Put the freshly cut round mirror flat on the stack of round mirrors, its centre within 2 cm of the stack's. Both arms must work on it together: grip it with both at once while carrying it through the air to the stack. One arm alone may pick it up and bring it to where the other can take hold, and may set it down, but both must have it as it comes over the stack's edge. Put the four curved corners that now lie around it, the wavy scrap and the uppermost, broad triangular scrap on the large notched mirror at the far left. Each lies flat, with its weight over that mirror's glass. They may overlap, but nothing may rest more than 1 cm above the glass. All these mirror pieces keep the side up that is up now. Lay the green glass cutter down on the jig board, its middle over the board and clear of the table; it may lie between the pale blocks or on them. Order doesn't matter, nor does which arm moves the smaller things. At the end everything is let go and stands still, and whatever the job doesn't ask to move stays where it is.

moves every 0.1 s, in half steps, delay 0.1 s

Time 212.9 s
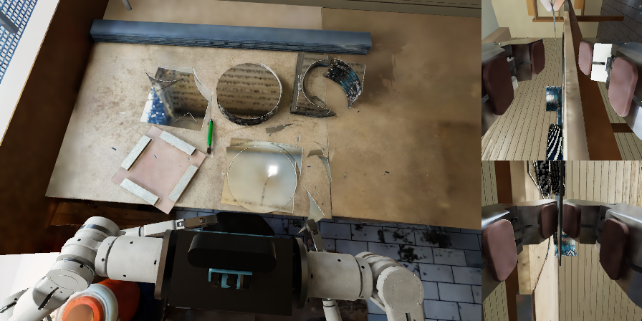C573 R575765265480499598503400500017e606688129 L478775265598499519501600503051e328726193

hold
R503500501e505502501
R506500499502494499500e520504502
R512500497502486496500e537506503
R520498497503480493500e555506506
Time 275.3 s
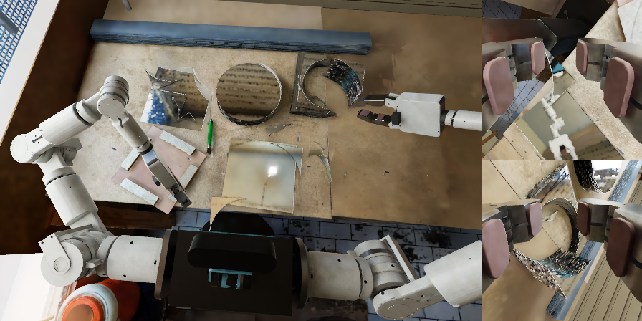C573 R625726375440564548452423543051e666627249 L450744283528587460451548573050e347679308

hold
L501500497499500498500e496510498
L505500490498502492500e491524496
L513500483494504487500e487542494
L518500475492506484500e486560492
L519498470492506479500e482578485
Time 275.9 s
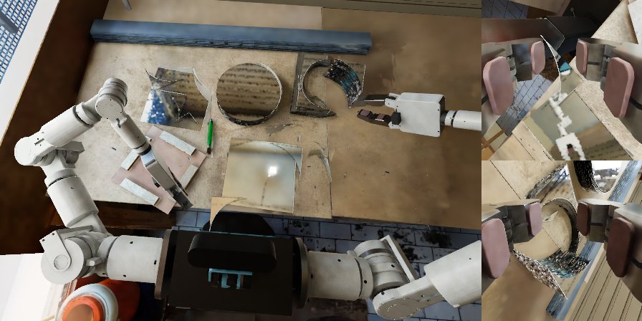C573 R625726375440564548452423543051e666627249 L452743280533584457456554572050e345685306

L520494467491504473500e474592473
L520492467490502469500e469602460
L518490468490500469500e469606449
L513488471490496469500e469606437
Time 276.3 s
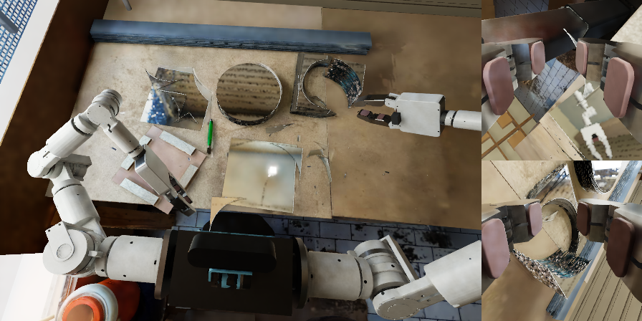C573 R625726375440564548452423543051e666627249 L456742273548573451471566570050e340704300

L507488477492492467500e466604422
L501488486493490469500e466596410
L493490493495486473500e468582402
L487494498495484477500e468572393
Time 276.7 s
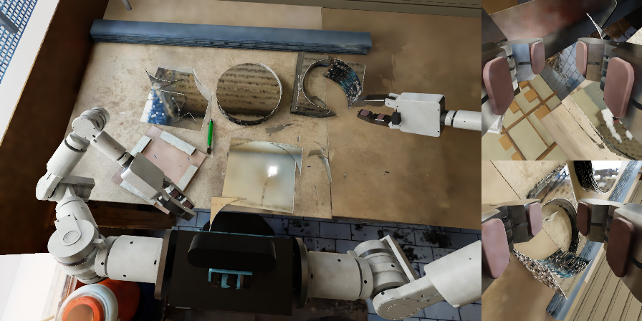C573 R625726375440564548452423543051e666627249 L458739270566557452484574565050e333725284

L481498500496482479500e471558391
L475502506497480483500e471546387
L471506506497480488500e474528396
L469508507499482491500e478518403
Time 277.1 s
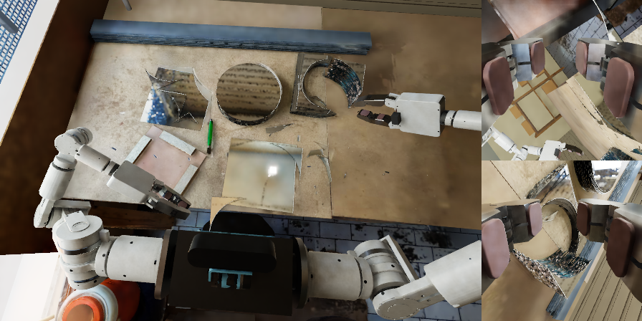C573 R625726375440564548452423543051e666627249 L453738271580545461487577562050e327736261

L469510507500484496500e481508415
L471510506501486497500e484500428
L474508504500488500500e486496438
L480508503500490500500e490496457
